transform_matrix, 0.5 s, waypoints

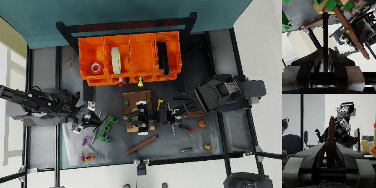R -109 50 192, 3 90 44, 100 -3 0, 15. L -119 175 172, -32 -78 -54, 61 -60 52, 8. Camera -198 -10 1043, 22 -1 -98, -8 -100 0
right matrix: -0.015 1.000 0.028 -0.109 -0.442 -0.032 0.896 0.050 0.897 0.001 0.443 0.192; gripper: 0.015
left matrix: 0.728 0.607 -0.320 -0.119 0.161 -0.604 -0.780 0.175 -0.667 0.516 -0.538 0.172; gripper: 0.008

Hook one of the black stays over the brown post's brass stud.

right matrix: -0.015 1.000 0.026 -0.109 -0.443 -0.030 0.896 0.050 0.896 0.002 0.443 0.192; gripper: 0.000
left matrix: 0.500 0.859 0.109 -0.070 0.423 -0.132 -0.896 0.124 -0.756 0.495 -0.429 0.143; gripper: 0.000
